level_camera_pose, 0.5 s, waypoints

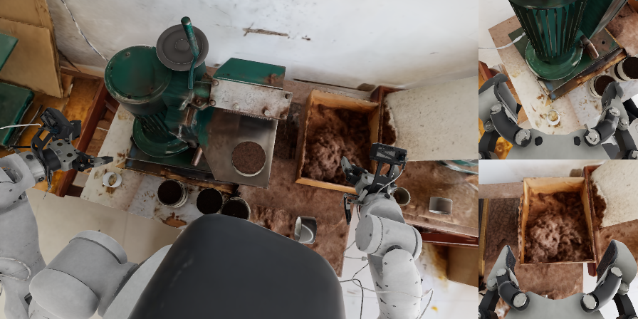R 345 701 161, 19 59 79, 97 0 -24, 120. L -384 688 218, 57 59 58, 72 -2 -69, 120. Camera 988, 0 97 24, 100 0 0
R586675290519559579597500476120 L404672304557559558572498431120

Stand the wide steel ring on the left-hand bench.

L403687304549566557583484447120
